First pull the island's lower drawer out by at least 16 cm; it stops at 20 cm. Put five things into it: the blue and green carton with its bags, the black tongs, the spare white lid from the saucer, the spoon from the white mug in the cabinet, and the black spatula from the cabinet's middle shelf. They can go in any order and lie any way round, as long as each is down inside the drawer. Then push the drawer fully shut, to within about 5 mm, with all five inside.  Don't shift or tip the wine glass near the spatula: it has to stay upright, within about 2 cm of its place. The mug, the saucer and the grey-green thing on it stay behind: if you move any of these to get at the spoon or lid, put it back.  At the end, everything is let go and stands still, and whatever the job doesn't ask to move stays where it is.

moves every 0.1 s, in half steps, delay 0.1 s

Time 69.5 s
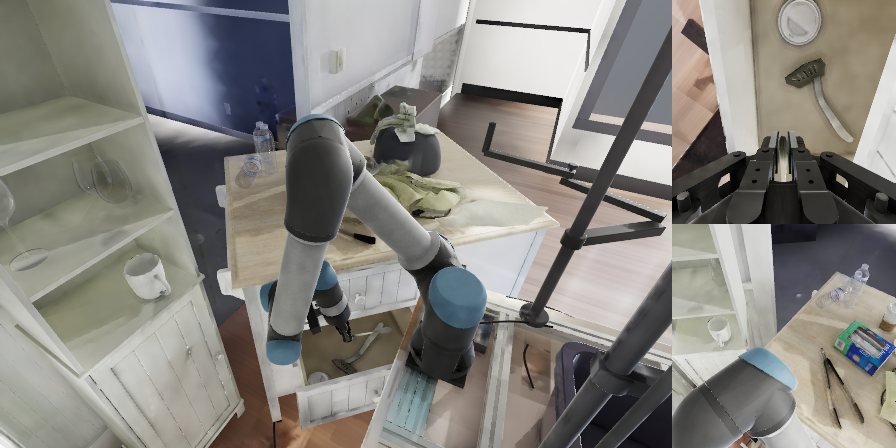C537 R516733413525596508470500595008

R589708528499496504492
R586702526
R582700525
R574690522
R565682520
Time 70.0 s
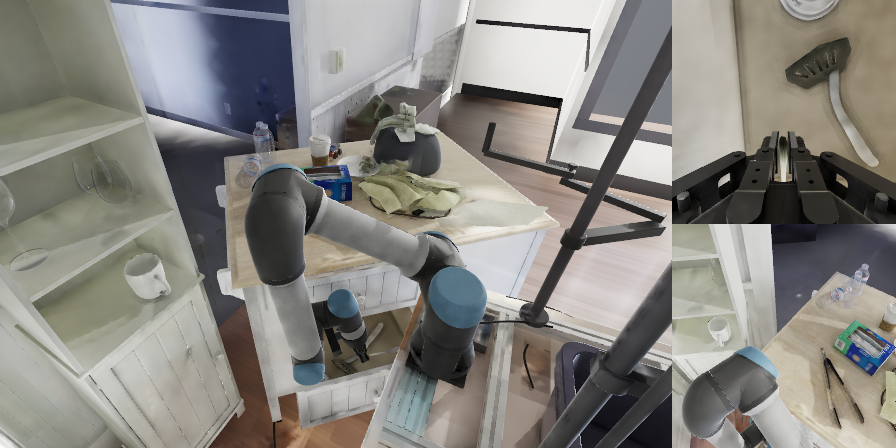C537 R528764417524597507469500595008

R549658515
R535636510
R522602507
R514576505
R508548503
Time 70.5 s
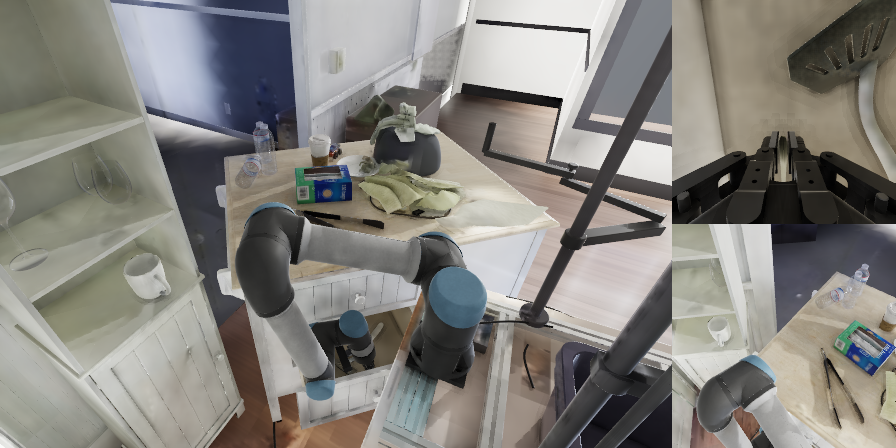C537 R534784419524597507469500595008

R503528502
R502514501
R502506501
hold
hold
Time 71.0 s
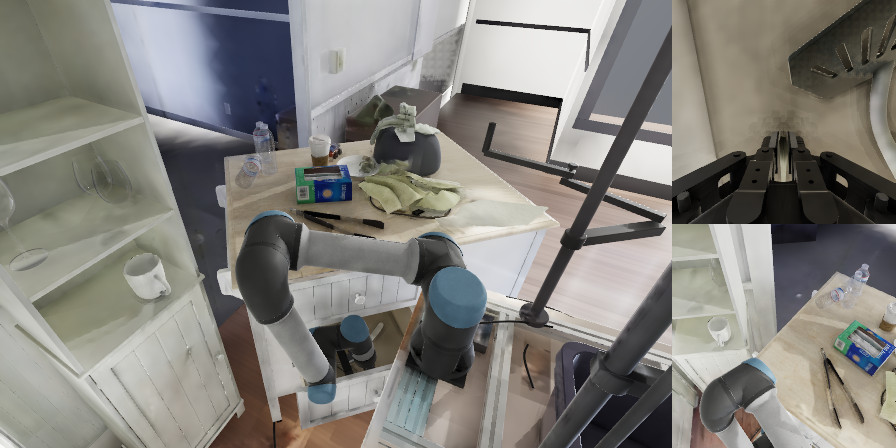C537 R535788419524597507469500595008

hold
hold
hold
R500500500500500500518
R500498500500500500518
R500498500500500500518
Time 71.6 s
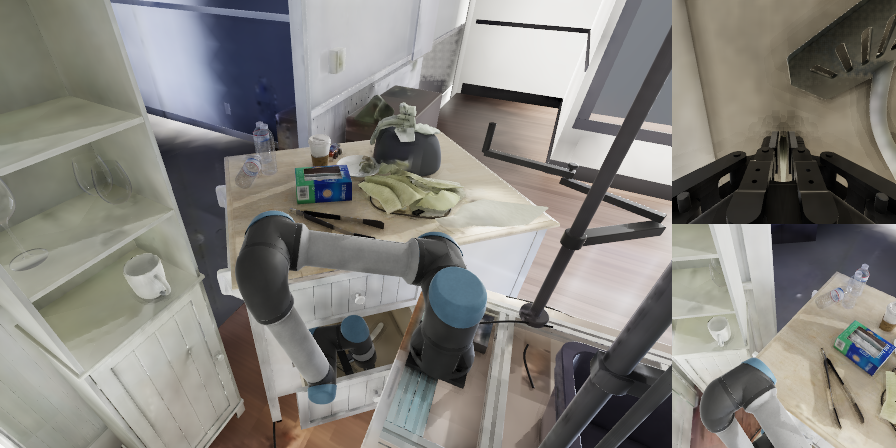C537 R535788419523597508468500595008

R500498500500500500518
R496480499500500500509
R494464498
R484414495
R476370492499502502500
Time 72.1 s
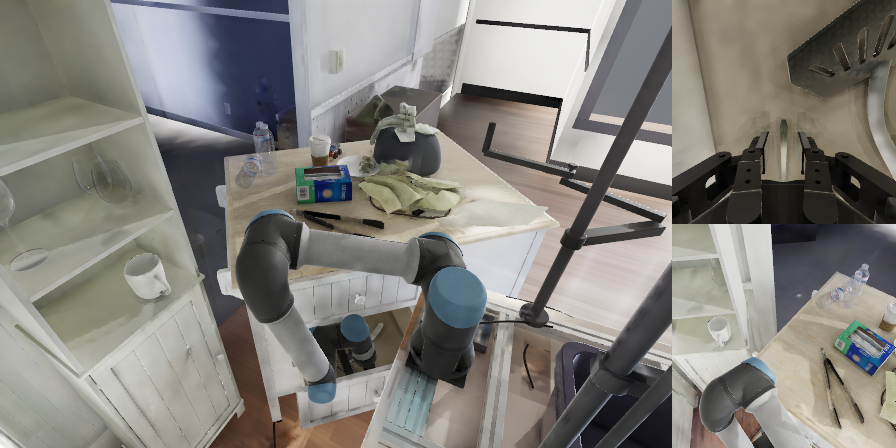C537 R535787419523597508469500595026

R465328486499502504500
R458300483498504506500
R453284479498504509500
R450274477497506510500
R450270477496506512500
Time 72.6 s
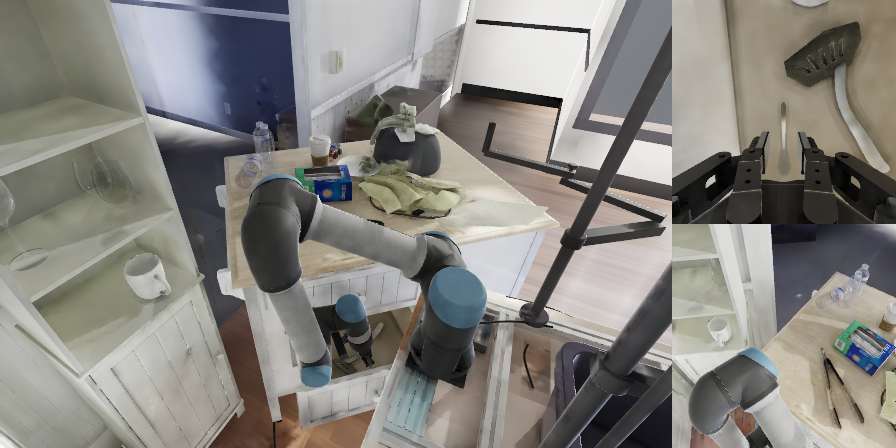C537 R528758417521598507470500595026

R450268477496508512500
R453266479497514513532
R455266483499520512532
R462264491500530513532
R465264496503540512532
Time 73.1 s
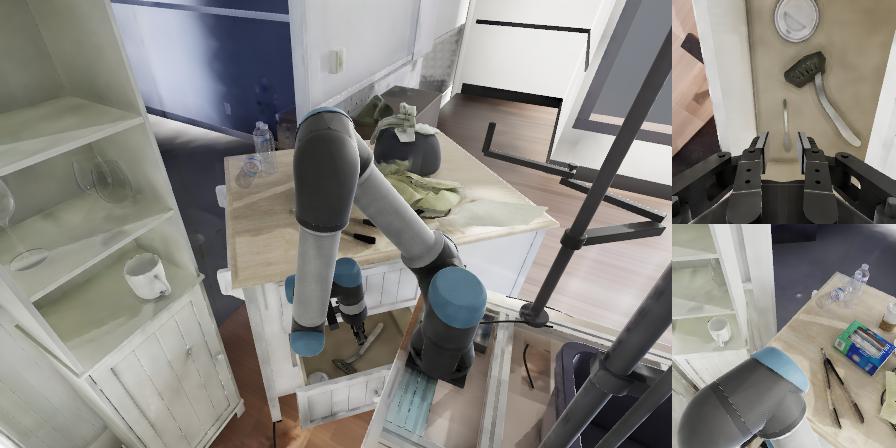C537 R521727414515599505476499597033

R472262504505550514518
R474262511507560513500
R478260516509566515500
R480260520509572515500
R478260529509574515500
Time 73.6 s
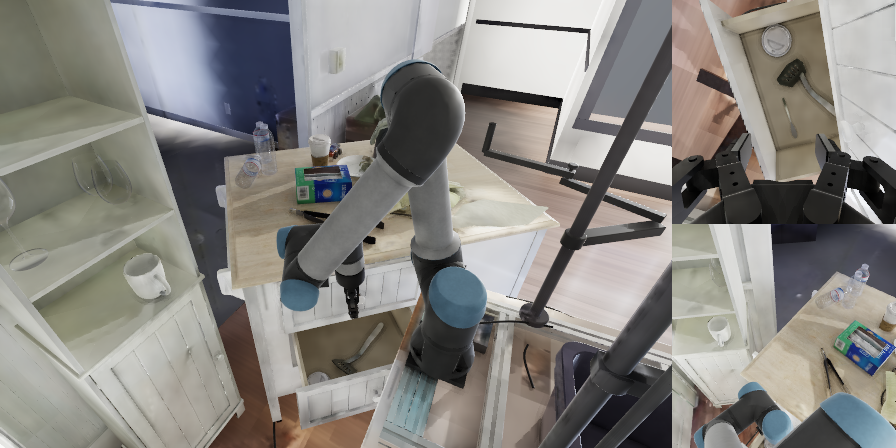C537 R515688415509600504506495600058

R476262535511576516500
R468272561511580516500
R460284585511582516500
R449316622511582516500
R440344653511582516500
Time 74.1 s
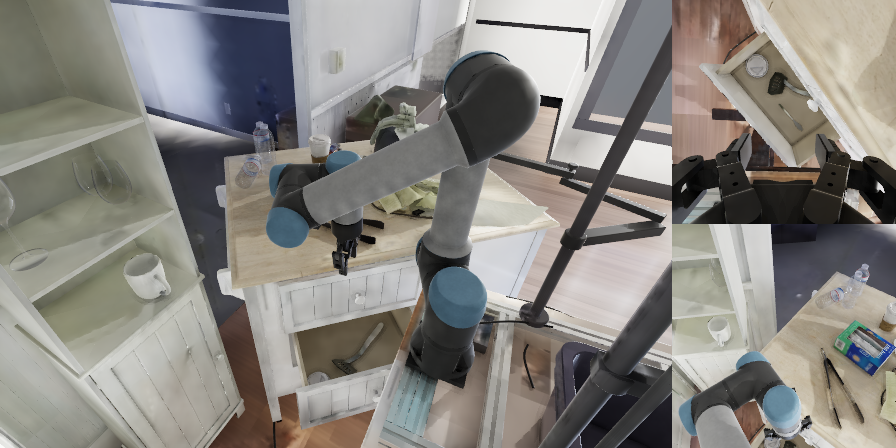C537 R511658422504600507541492591058

R431388682511576516500
R428424702509570515500
R426456715509564512500
R422480723507560510500
R421494727507556510500
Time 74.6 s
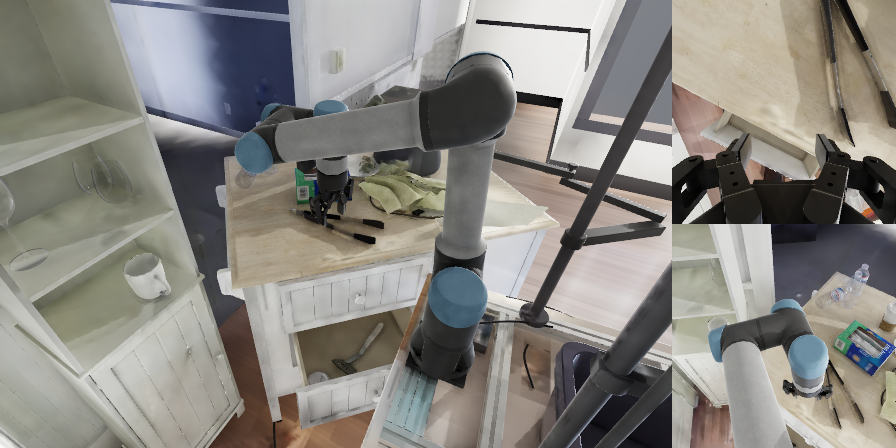C537 R499641452499599512575493565058

R423502728507554510500
R423504728507554510500
R423506728507554510500
R423506728507554510500
R423508728507554510500
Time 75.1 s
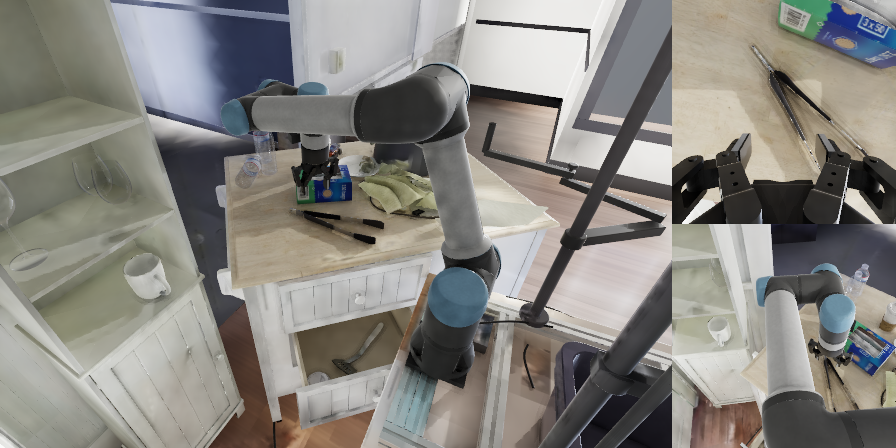C537 R488641482498599516590495544058

R425508722505552509500
R428508715505550509500
R440508676505542506500
R454508639504534505500
R471508591502522504500
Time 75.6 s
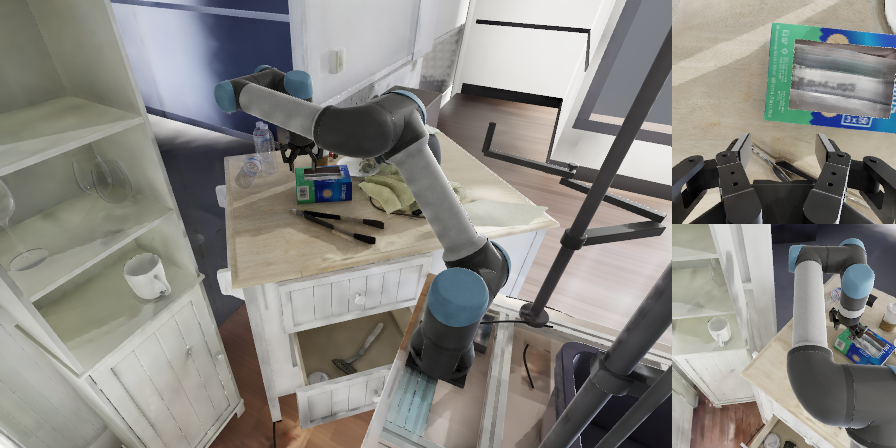C537 R476642515497598520598499519058

R484506553502514501500
R494504528502508501500
R497504513
R498502506
hold
